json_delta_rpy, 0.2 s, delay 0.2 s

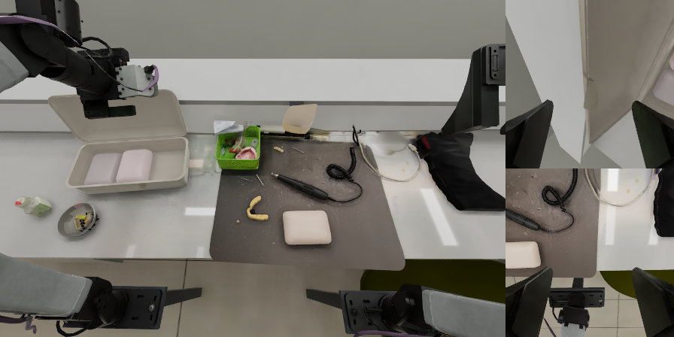R 276 -359 311, 48 -1 -88, 0 -100 1, 87. L 454 358 221, 58 5 -81, -81 -7 -59, 87. Camera 55 -5 558, 49 2 -87, 2 -100 -1

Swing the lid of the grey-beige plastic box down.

{"left": {"position": {"x": -23.4, "y": -1.2, "z": -15.5}, "rotation": {"roll": 0.1, "pitch": -0.6, "yaw": -0.2}, "grip": 0.89}}
